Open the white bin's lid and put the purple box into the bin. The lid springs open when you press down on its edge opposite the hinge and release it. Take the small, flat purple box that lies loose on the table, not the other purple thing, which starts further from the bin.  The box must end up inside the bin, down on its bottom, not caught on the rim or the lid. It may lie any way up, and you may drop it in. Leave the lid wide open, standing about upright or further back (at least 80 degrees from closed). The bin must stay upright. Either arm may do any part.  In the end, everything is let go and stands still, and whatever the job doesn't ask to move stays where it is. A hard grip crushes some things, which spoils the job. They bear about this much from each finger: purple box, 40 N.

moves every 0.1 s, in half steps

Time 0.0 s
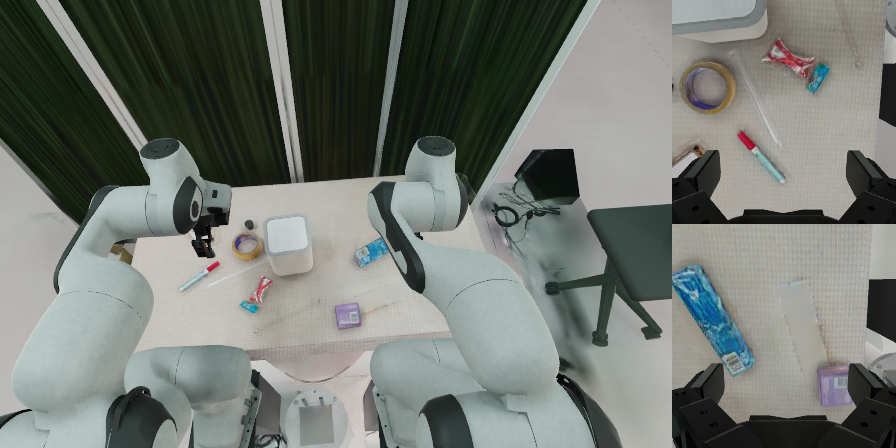C558 R548707370500600498505498400085e552620253 L424705368501600498505498400085e427620251

L528506511498488504460
L555510519497474508460
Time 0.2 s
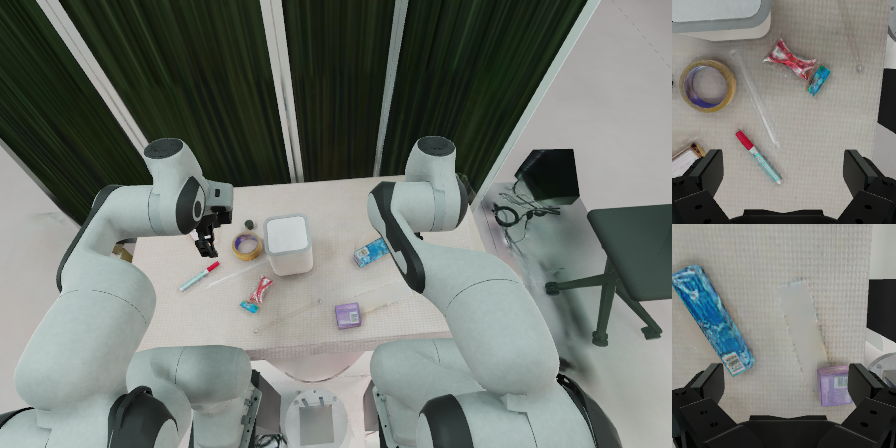C558 R548707370500600498505498400085e552620253 L427705369500600497512497401077e428619253

L555510521497480508460
L549508521497480508460
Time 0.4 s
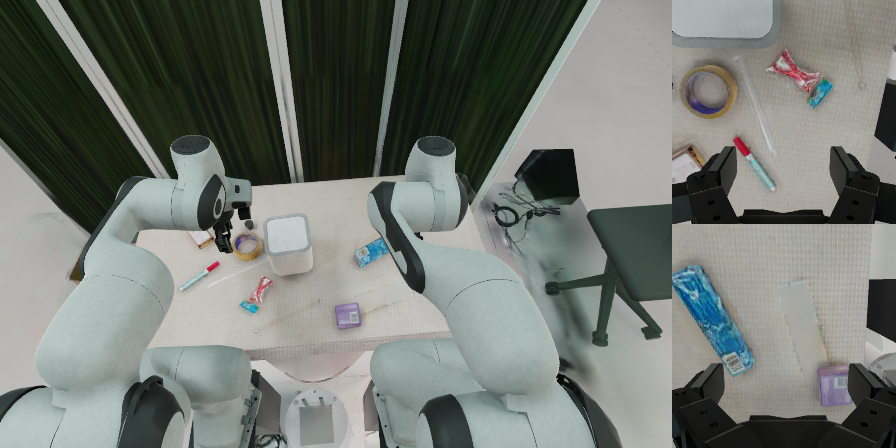C558 R548707370500600498505498400085e552620253 L433707371497600496519496402059e430618256

L549508521497472508460
L551510517497478508460
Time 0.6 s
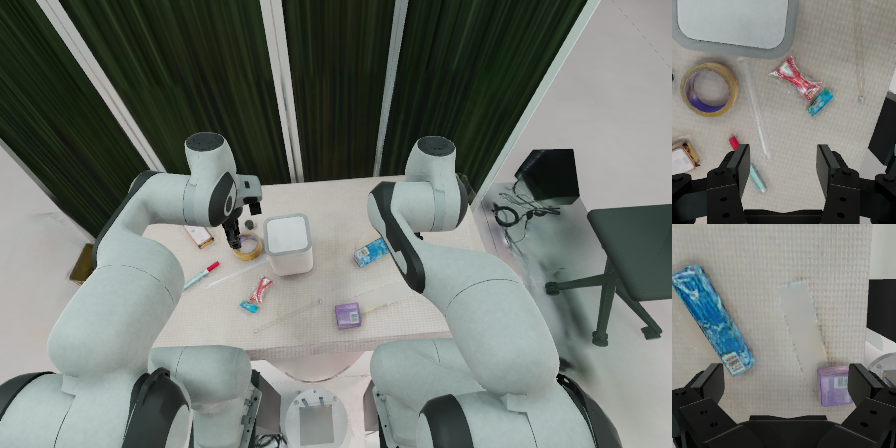C558 R548707370500600498505498400085e552620253 L438708373494600494529496404042e431617260

L554512520497478508460
L551510520497472508463
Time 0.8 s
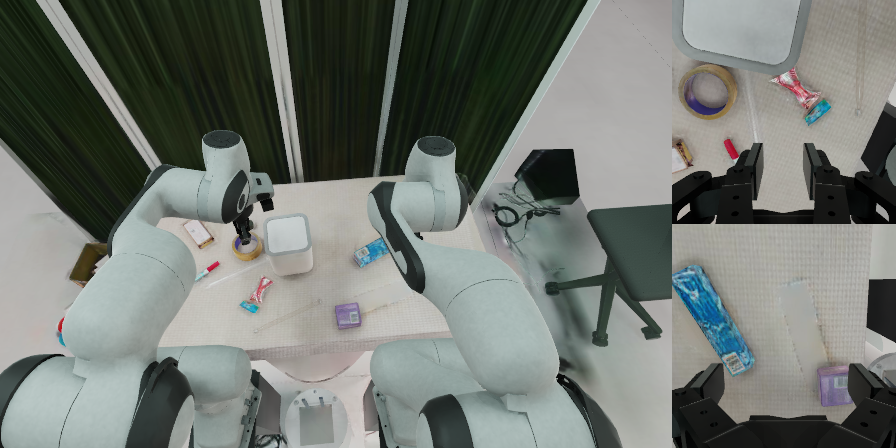C558 R548707370500600498505498400085e552620253 L443709375492599493538496407024e432615264

L550510518495480507472
L552514518495480507480
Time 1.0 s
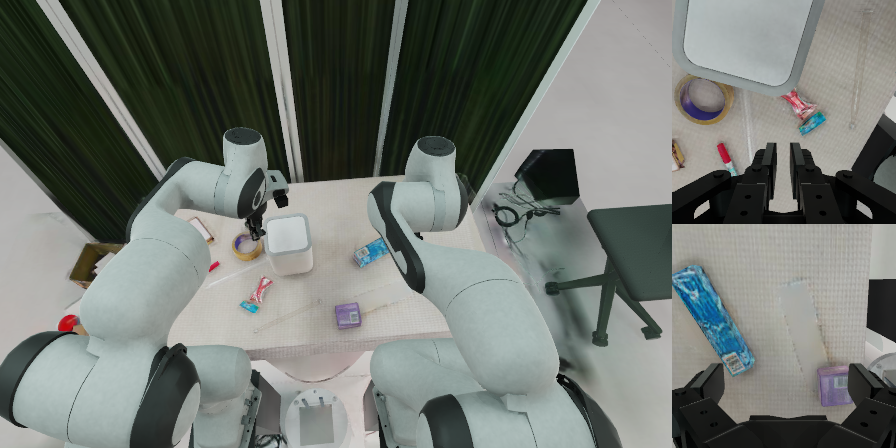C558 R548707370500600498505498400085e552620253 L449710376489599490545496411007e433614269

L549516521497472508489
L548516517497478508500
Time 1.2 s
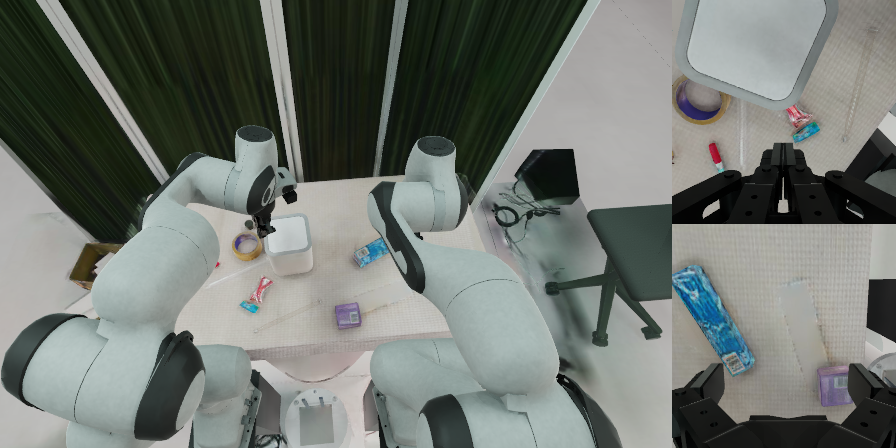C558 R548707370500600498505498400085e552620253 L454712378488599488553496415001e434613274

L546520516497482508500
L533518517498478507500
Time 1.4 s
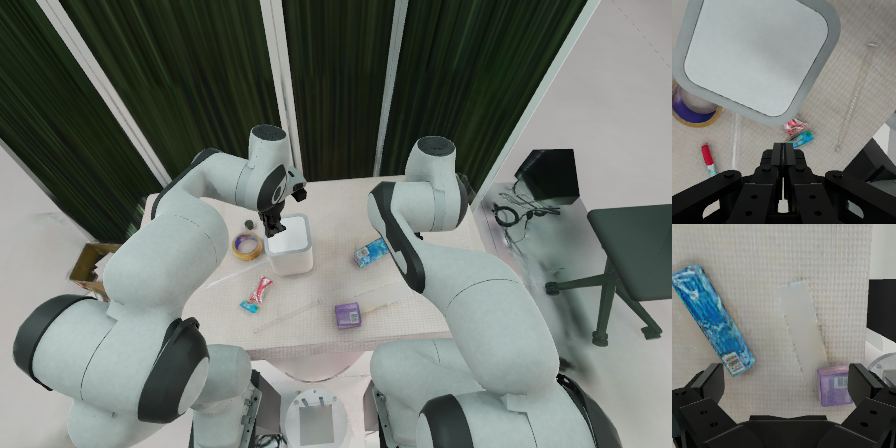C558 R548707370500600498505498400085e552620253 L458714380486598486560497420001e435613279

L537520516497480508500
L529516512497488505499
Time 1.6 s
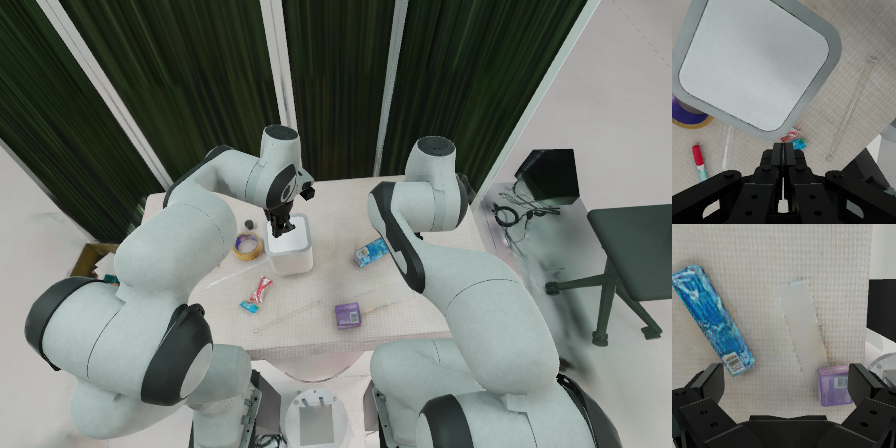C558 R548707370500600498505498400085e552620253 L462716381485598484565498424001e436613283

L514516507498490504499
L507516505498490504499
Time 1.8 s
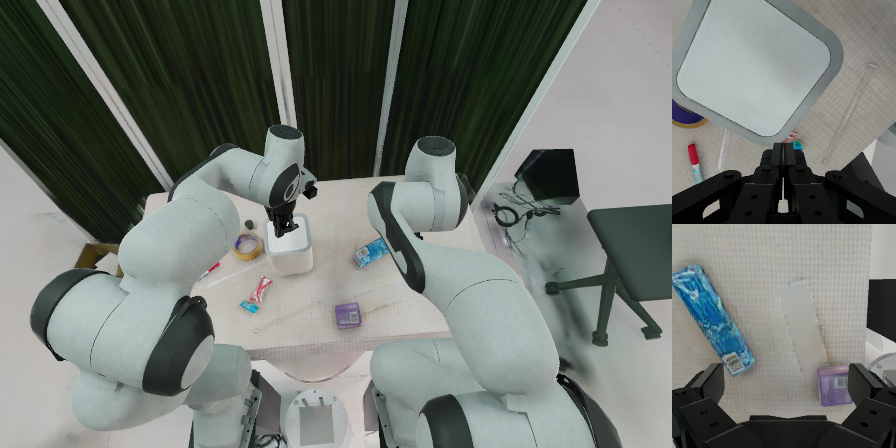C558 R548707370500600498505498400085e552620253 L463718381484597483567498426001e436613286

L510520505498492504499
L511518507498492501499
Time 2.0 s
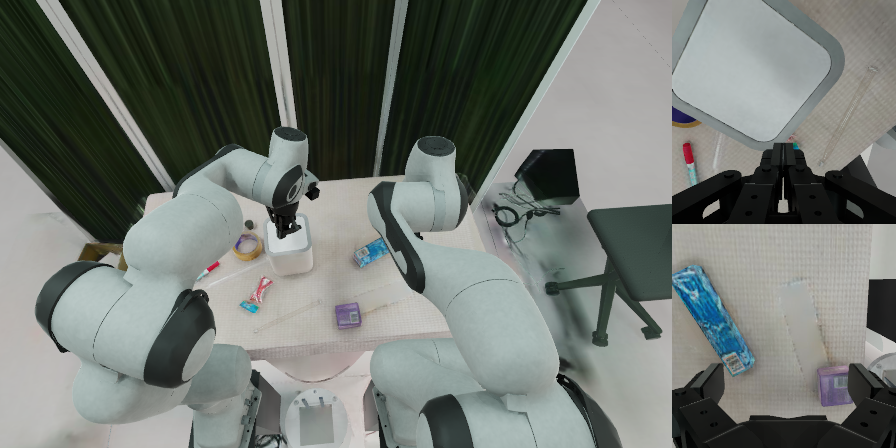C558 R548707370500600498505498400085e552620253 L464720381483597482570498428001e436613288

L505512506498494501499
L505510503500494503499
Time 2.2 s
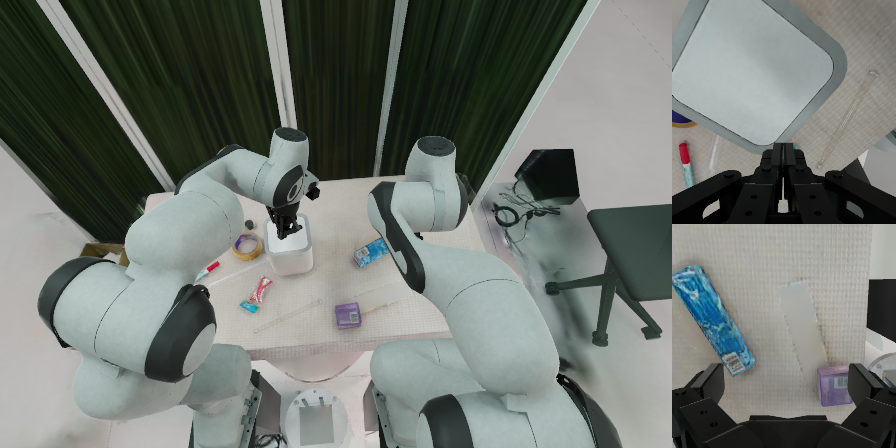C558 R548707370500600498505498400085e552620253 L465721382483597481571499430001e436613290

L510512505500494503499
L508514503500494503499
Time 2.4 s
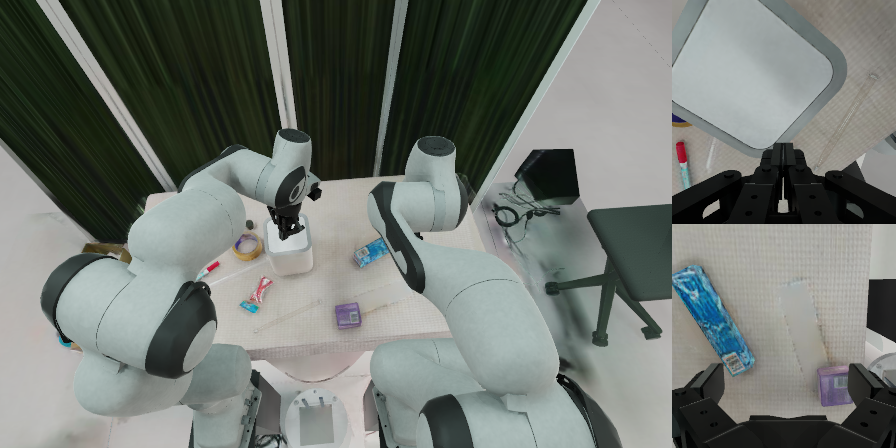C558 R548707370500600498505498400085e552620253 L466722382483597481573499432001e436613291

L504508505
L501502504
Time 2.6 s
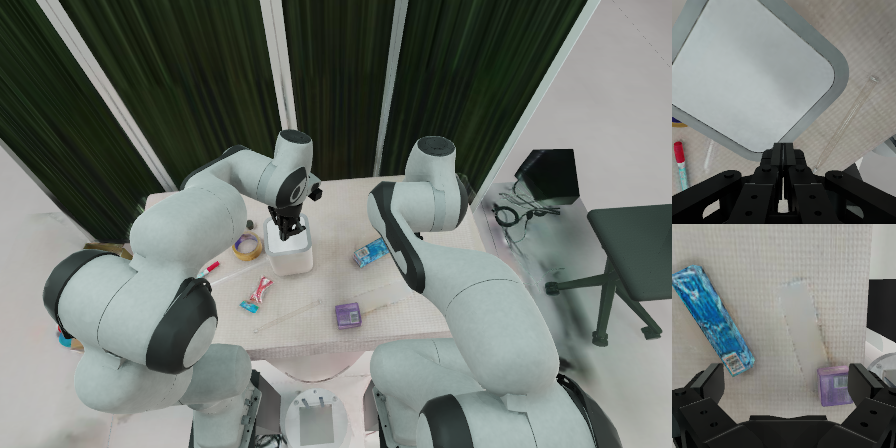C558 R548707370500600498505498400085e552620253 L466723382483597480574500432001e436613292

hold
hold
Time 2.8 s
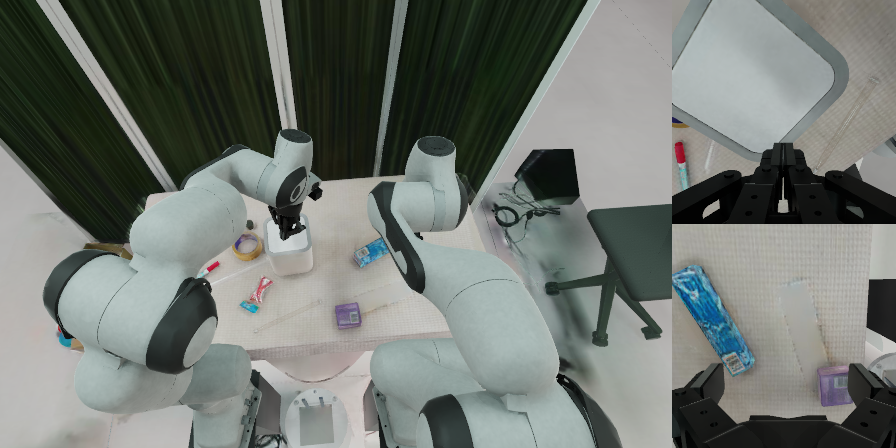C558 R548707370500600498505498400085e552620253 L466723382483597481574500432001e436613292

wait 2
L500526500
L500550500
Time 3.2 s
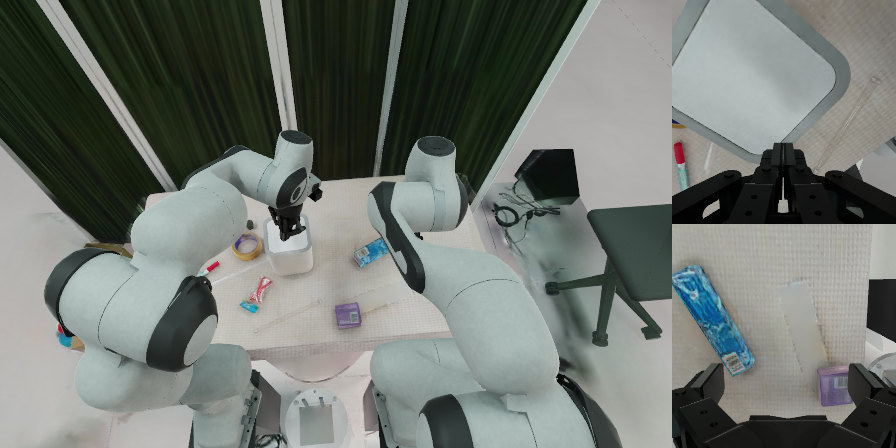C558 R548707370500600498505498400085e552620253 L466725382482596480574500432001e436613294

L500560500
L498550501
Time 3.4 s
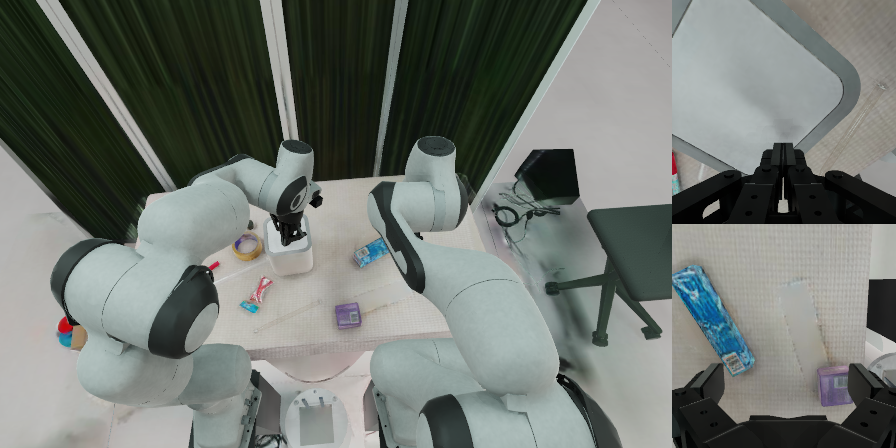C558 R548707370500600498505498400085e552620253 L466732382483596480574499432001e436614297

L500526503
L501516502
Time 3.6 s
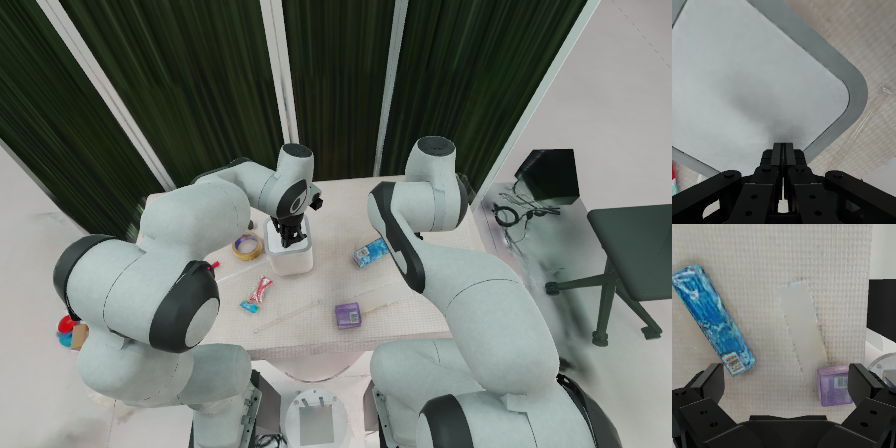C558 R548707370500600498505498400085e552620253 L466734382483596480574499432001e435614299

L500514500
L498514501
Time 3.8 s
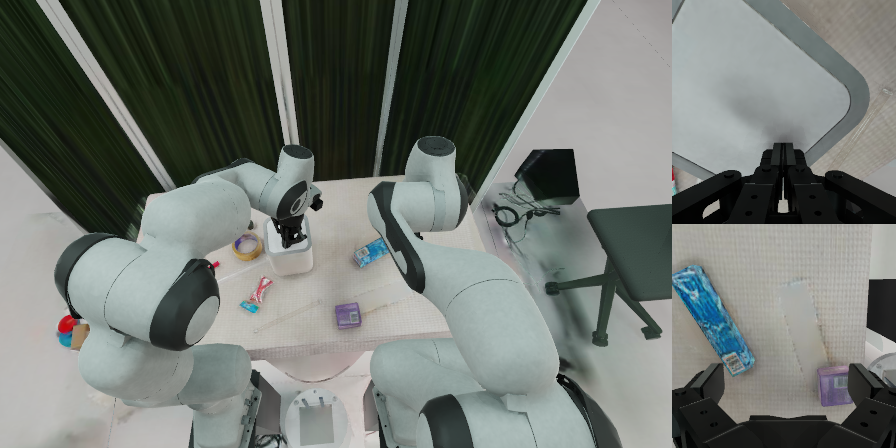C558 R548707370500600498505498400085e552620253 L466735382482596480574500432001e435614299

L500510500
L500506500
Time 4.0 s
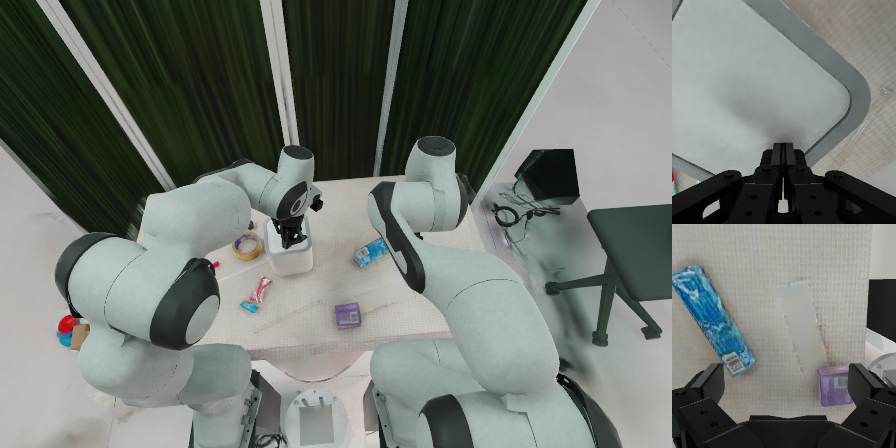C558 R548707370500600498505498400085e552620253 L466736382482596480574500432001e435614299

L500480500
L498454501
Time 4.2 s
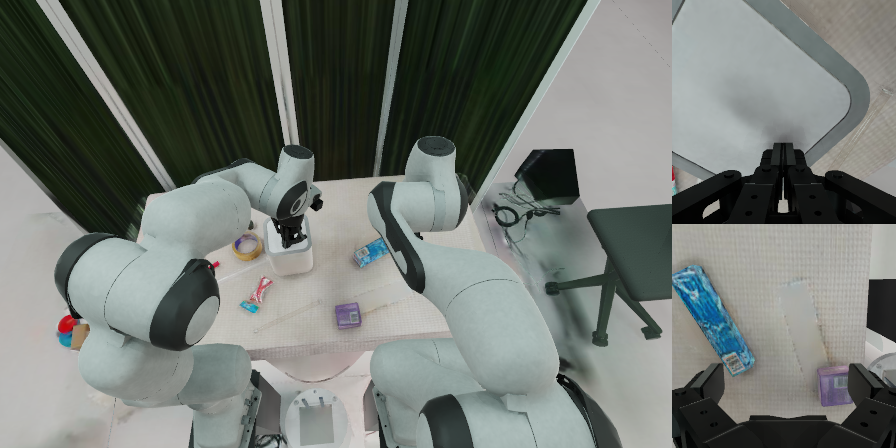C558 R548707370500600498505498400085e552620253 L466734382482596481574500432001e436614298

L498414501502500496499
L500392500505500493499
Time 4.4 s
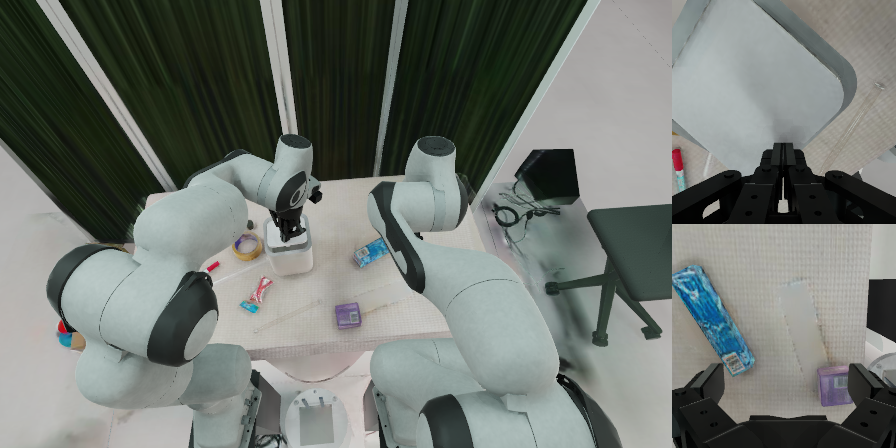C558 R548707370500600498505498400085e552620253 L466724383484597482574500432001e436613292

L500390506508500491499
L500396513509500489499
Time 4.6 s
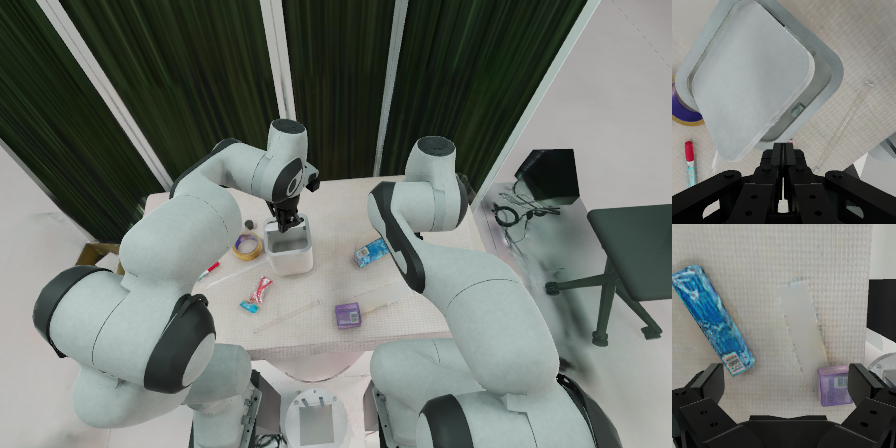C558 R548707370500600498505498400085e552620253 L466712384487598486574500433001e436613285

L501446510505500493499
L498486501
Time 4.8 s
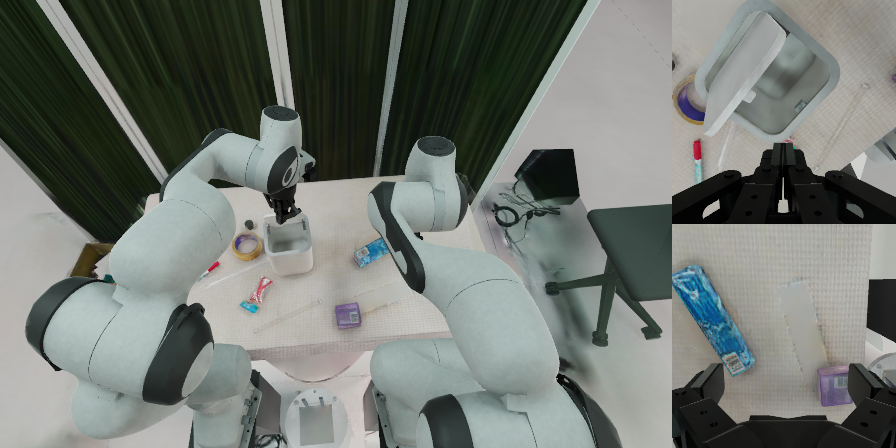C558 R548707370500600498505498400085e552620253 L465707385488598487574500433001e436613283

L502512496
L501504502
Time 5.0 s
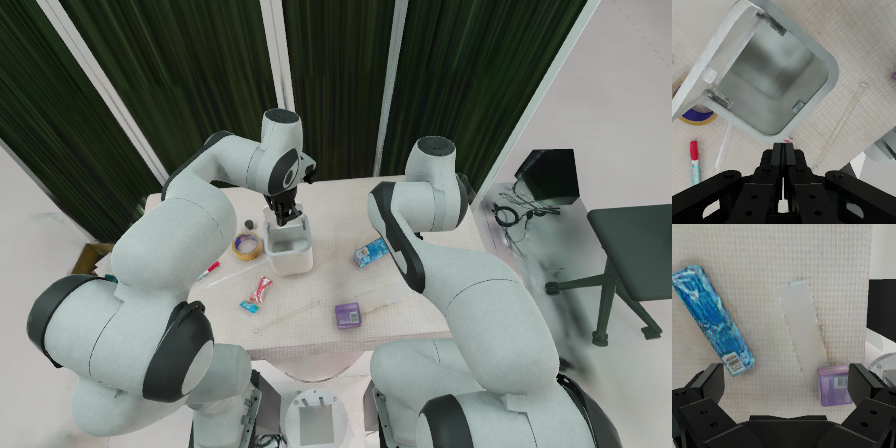C558 R548707370500600498505498400085e552620253 L466708385488598487574499432001e436613283

hold
hold
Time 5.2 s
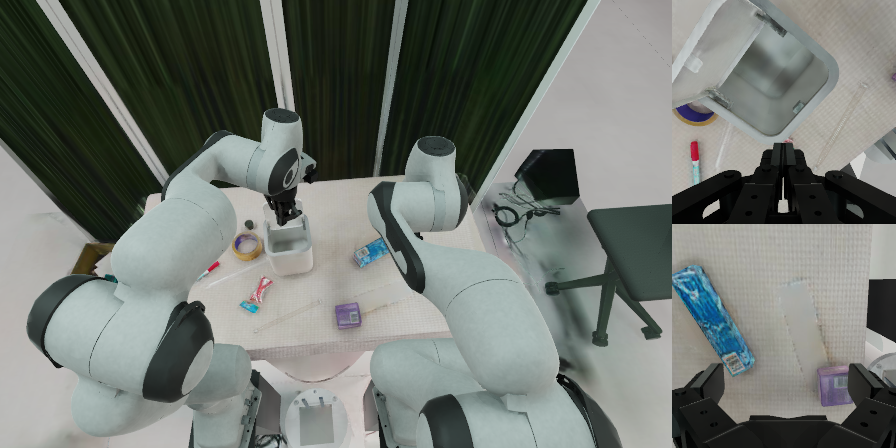C558 R548707370500600498505498400085e552620253 L466708385489598487574500432001e436613283

hold
hold
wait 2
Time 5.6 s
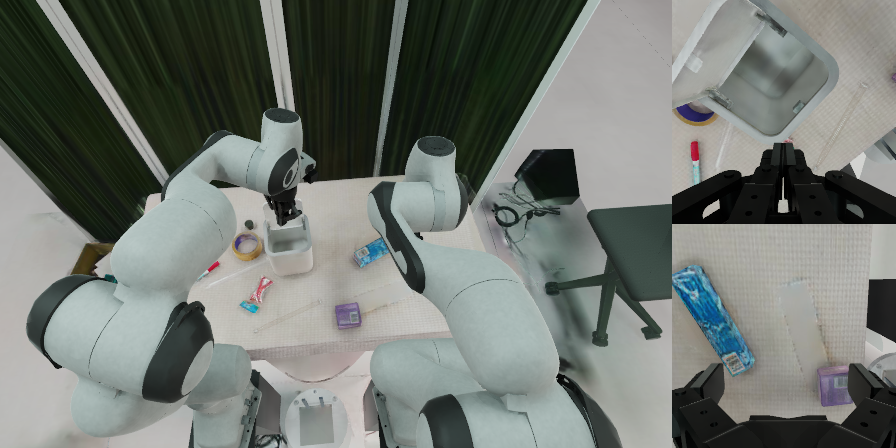C558 R548707370500600498505498400085e552620253 L466708385489598487574500432001e436613283

L520514480502490499540
L538528462504480499540
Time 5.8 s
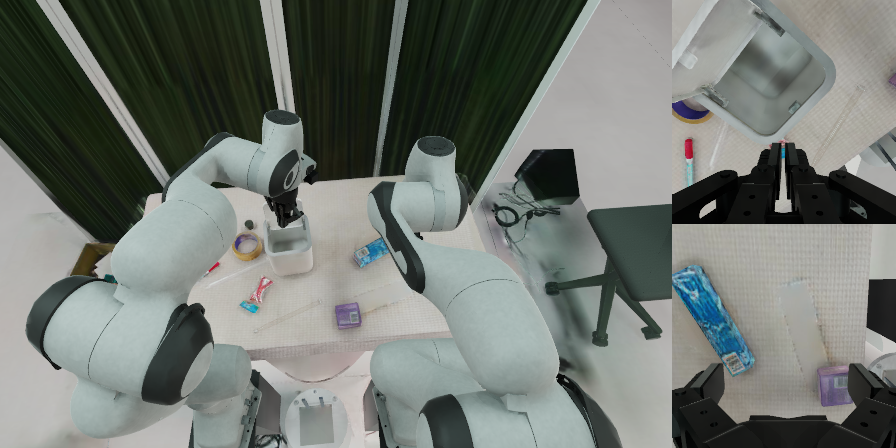C558 R548707370500600498505498400085e552620253 L468709383489599487577500437009e436613282

L546532458504480499540
L543530461504480499540
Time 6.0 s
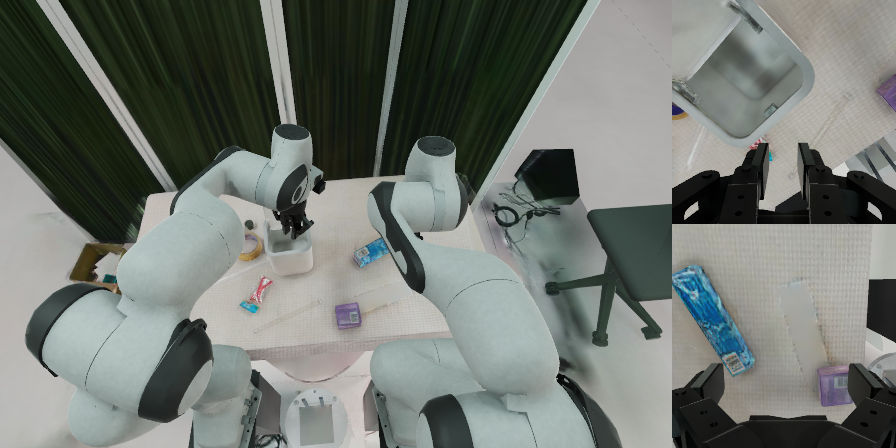C558 R548707370500600498505498400085e552620253 L473713378490599488582501443026e437613279

L541530465505476496540
L546536455506476498540
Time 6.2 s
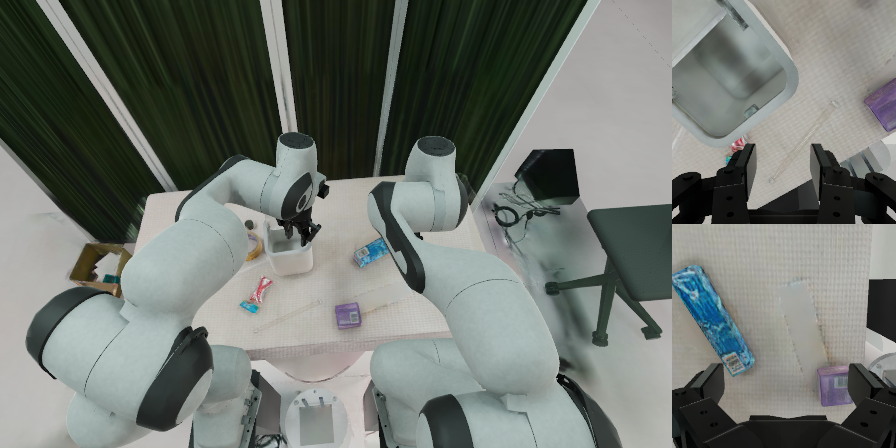C558 R548707370500600498505498400085e552620253 L477716374492599488587501450042e437613277

L529522470504486499540
L530520474504486499539
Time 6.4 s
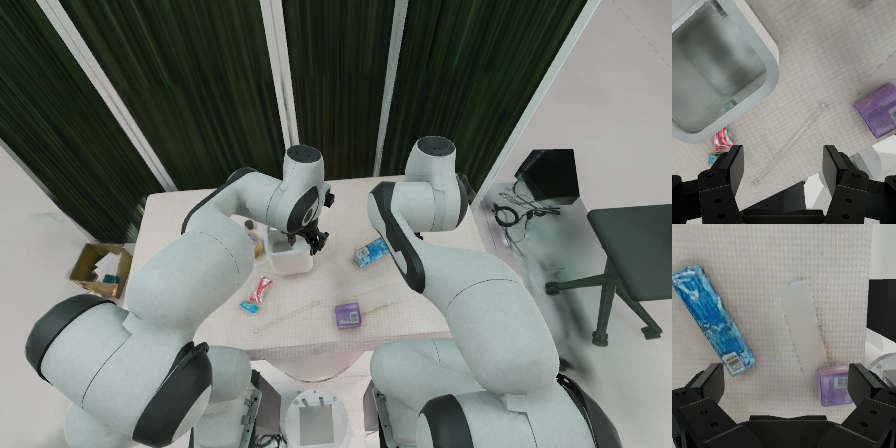C558 R548707370500600498505498400085e552620253 L480718370493599490589502455058e438614274

L536524472503478497531
L548538454504476499522
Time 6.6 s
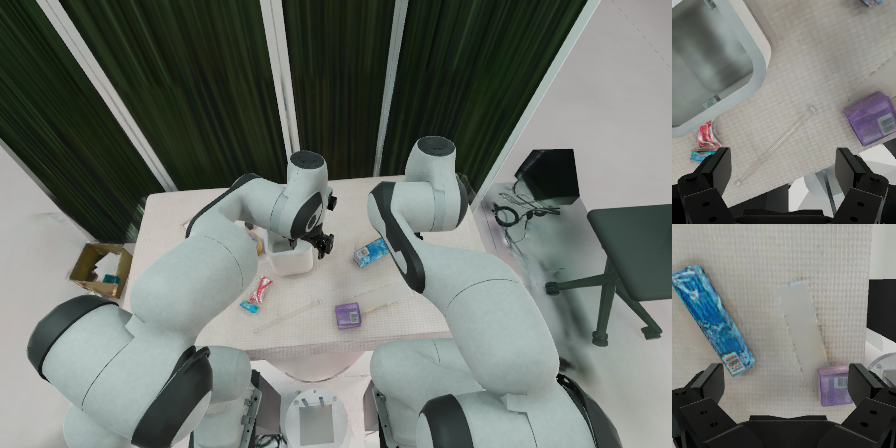C558 R548707370500600498505498400085e552620253 L484721367494599490593502463075e438614273

L531522471504486499514
L527518477504486499506
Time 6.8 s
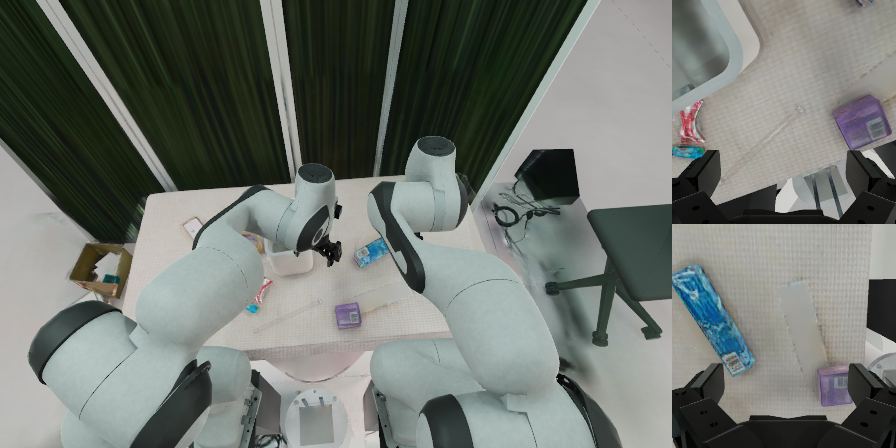C558 R548707370500600498505498400085e552620253 L487723364495599491595502468085e438614271

L535526470503478497500
L549538453506476498500
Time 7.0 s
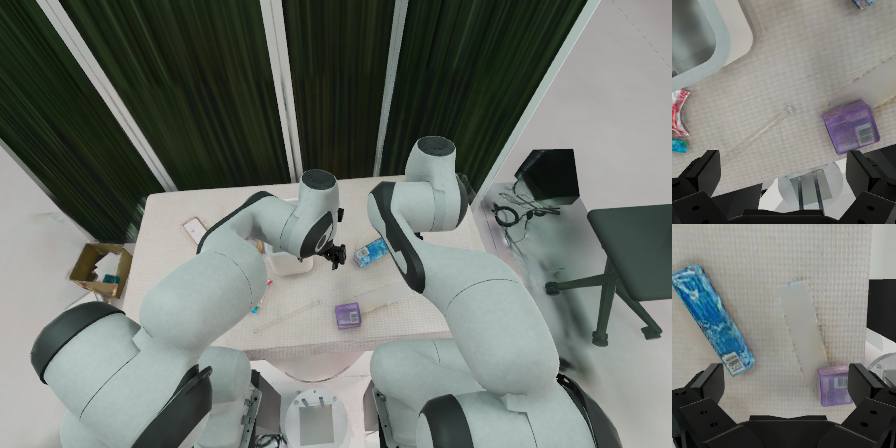C558 R548707370500600498505498400085e552620253 L492726360496600492597502476085e439615270

L532524470504486499500
L526520475504486499500
